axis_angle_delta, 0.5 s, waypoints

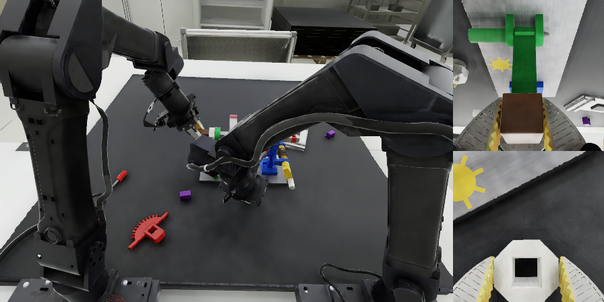R 248 -31 34, 42 -26 -87, -46 -88 4, 37. L 362 105 132, -1 -55 -84, 100 0 -1, 22. Camera -155 38 522, 76 -1 -65, 2 -100 4

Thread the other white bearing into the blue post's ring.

right position: 0.4 0.8 3.3; rotation: 0.87 -0.49 -0.01 2.4; gripper: 0.0
left position: 0.0 0.0 0.0; rotation: -0.85 0.52 -0.09 0.1; gripper: 0.0
